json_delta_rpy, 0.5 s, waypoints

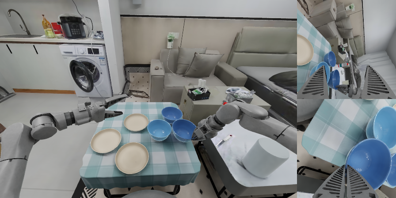R 542 -281 98, 31 19 -93, 80 48 36, 2. L 577 151 324, 63 -76 -18, -8 -29 95, 119. Base. Camera 44 21 713, 84 -1 -55, 0 -100 2

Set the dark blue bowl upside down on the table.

{"right": {"position": {"x": -6.2, "y": 29.9, "z": 122.1}, "rotation": {"roll": 19.4, "pitch": -2.8, "yaw": -6.5}, "grip": 0.00}, "left": {"position": {"x": 0.0, "y": 1.2, "z": -1.3}, "rotation": {"roll": 0.3, "pitch": 0.1, "yaw": 0.0}, "grip": 1.00}, "base": {"forward": -0.1, "left": 0.0, "turn_left": 0.0}}
